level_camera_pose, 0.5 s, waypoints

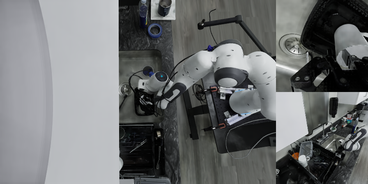R 8 1274 192, -33 92 -20, 56 3 -83, 30. Camera 1205, -1 98 18, 100 1 0
R502818298467592480556503417030

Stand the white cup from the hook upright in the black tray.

R510778308467593484547501412030
